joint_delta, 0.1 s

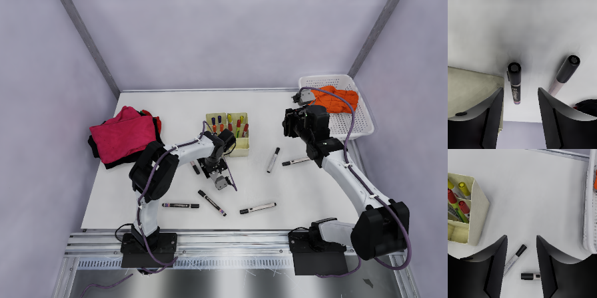R joints 13 72 55 -9 0 0, 385 -213 231, 88 21 -43, 23 -97 0, 34. L joints -41 114 77 -51 -12 110, 331 103 38, 16 12 -98, -50 87 2, 42. Camera -160 16 970, 51 1 -86, 0 -100 -2

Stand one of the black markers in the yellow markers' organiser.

R500500500500500500501 L499519478544519513501
